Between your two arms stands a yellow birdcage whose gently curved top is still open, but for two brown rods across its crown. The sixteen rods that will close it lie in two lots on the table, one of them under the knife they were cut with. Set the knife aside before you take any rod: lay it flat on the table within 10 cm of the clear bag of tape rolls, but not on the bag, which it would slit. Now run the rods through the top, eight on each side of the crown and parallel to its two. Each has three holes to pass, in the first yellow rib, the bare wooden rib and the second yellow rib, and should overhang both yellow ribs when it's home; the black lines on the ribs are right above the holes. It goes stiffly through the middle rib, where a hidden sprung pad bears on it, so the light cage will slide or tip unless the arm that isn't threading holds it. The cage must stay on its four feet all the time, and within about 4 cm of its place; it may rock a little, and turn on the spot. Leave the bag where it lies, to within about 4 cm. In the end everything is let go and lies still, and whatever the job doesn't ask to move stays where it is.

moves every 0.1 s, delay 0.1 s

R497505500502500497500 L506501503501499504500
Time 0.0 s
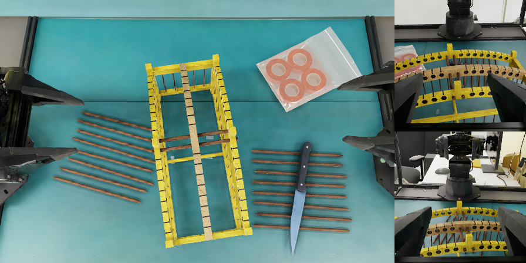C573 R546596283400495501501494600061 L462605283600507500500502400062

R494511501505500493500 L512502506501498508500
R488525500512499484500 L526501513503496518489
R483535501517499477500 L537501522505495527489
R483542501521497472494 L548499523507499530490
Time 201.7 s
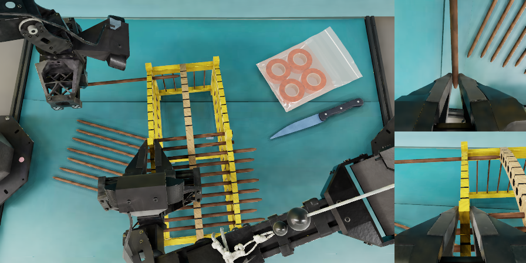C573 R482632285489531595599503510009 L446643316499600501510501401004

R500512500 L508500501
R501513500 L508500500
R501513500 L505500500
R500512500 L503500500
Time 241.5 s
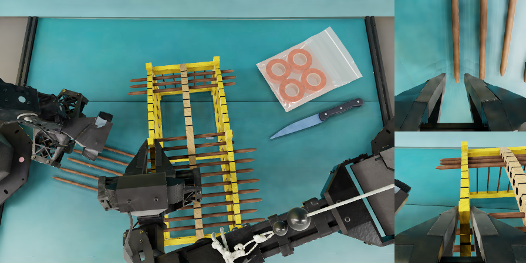C573 R482632285490531595599503510009 L434675298502600502470502404017

R500512500
R500512500
R500512500
R500513500 L501504500499499501500
R500512500 L502508499499499502500
R500512500 L504507500
R500512500 L505504500
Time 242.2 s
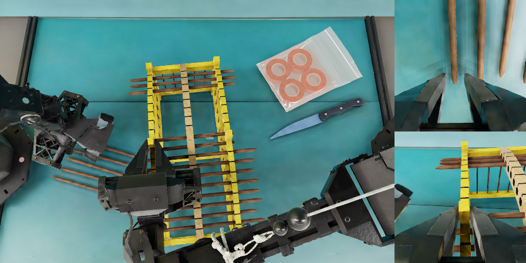C573 R482632285490531595599503510009 L433677298499600501471501404017

R500512500 L505502500
R501512500 L505501500
R500512500 L504500501500500500496
R500512500 L504499501
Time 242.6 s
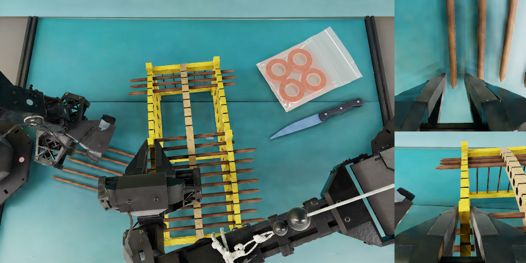C573 R482632285490531595599503510009 L433678298499600501471500404016

R501513500 L504499501
R500512500 L503499500
R500513499 L504499501
R501512500 L502500500
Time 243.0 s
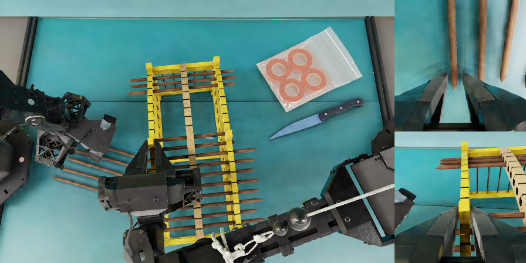C573 R482632285490531595599503510009 L434678298499600501471500404014

R500512500 L502500500500500499487
R500512500 L501500500500500499487
R500512500
R500512500
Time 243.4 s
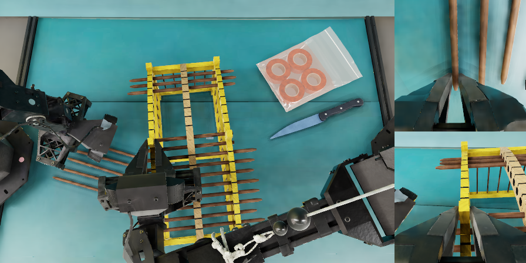C573 R482632285490531595599503510009 L434678298499600501471500404005

R500512500
R500513500 L501499500
R500512500
R500512500 L494496502
R500513500 L488493504
R500512500 L482483505
R500511500 L480474505
